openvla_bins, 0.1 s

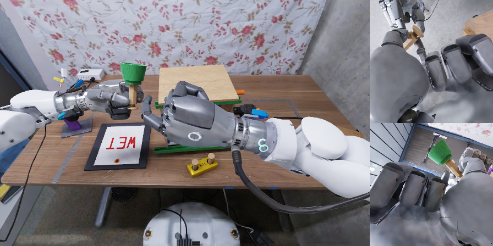R -53 -50 362, -46 -70 55, 78 -2 62, 31, tips -59 -144 229, -57 -185 231, -20 -142 134, -1 -145 130, 17 -145 120. L -116 -51 384, 65 48 -59, 72 -15 68, 14, tips -72 155 213, -73 180 215, -35 150 115, -16 152 116, 7 157 113. Camera 609, -1 -68 -74

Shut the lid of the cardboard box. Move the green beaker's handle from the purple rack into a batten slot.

126 127 127 129 128 126 82 128 128 128 128 128 128 128 128 128 128 128 128 128 128 128 129 128 127 127 129 129 0 128 128 128 128 128 128 128 128 128 128 128 128 128 128 128
